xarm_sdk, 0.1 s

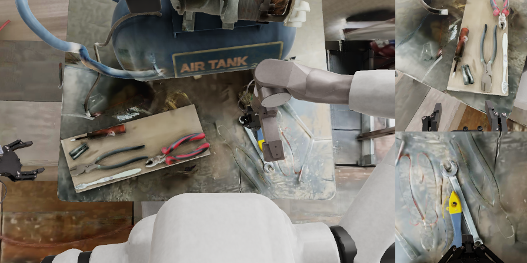R 288 -166 55, -18 0 -98, -2 100 0, 0. L 256 423 124, 26 -66 -71, -93 -37 1, 70. Camera 104 15 1100, 18 -2 -98, -10 -99 0
right.set_servo_cartesian([288.2, -165.8, 54.9, 180.0, -10.2, -178.7])
right.set_gripper_position(0)
left.set_servo_cartesian([255.6, 423.5, 123.6, 179.5, -44.9, -67.7])
left.set_gripper_position(842)

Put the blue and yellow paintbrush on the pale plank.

right.set_servo_cartesian([293.0, -168.9, 53.9, 180.0, -10.2, -176.7])
right.set_gripper_position(339)
left.set_servo_cartesian([255.7, 423.5, 123.7, 179.5, -44.9, -67.6])
left.set_gripper_position(848)
